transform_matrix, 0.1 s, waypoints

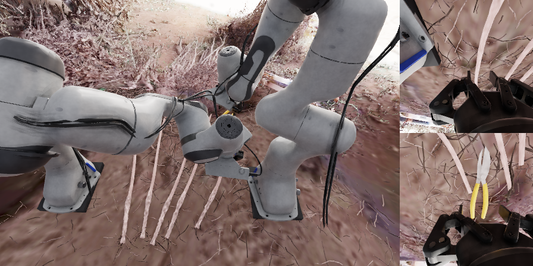R 362 -234 50, 11 -9 -99, 62 79 0, 83. L 74 -202 62, 35 -5 -94, 13 99 0, 48. Camera -406 -126 773, 65 3 -76, 3 -100 0
right matrix: -0.777 0.618 0.115 0.362 0.612 0.786 -0.092 -0.234 -0.147 -0.001 -0.989 0.050; gripper: 0.083
left matrix: -0.929 0.126 0.347 0.074 0.117 0.992 -0.047 -0.202 -0.350 -0.003 -0.937 0.062; gripper: 0.048

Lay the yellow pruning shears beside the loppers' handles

right matrix: -0.778 0.617 0.115 0.362 0.610 0.787 -0.095 -0.234 -0.149 -0.003 -0.989 0.051; gripper: 0.082
left matrix: -0.931 0.121 0.345 0.074 0.112 0.993 -0.047 -0.203 -0.348 -0.005 -0.937 0.062; gripper: 0.047
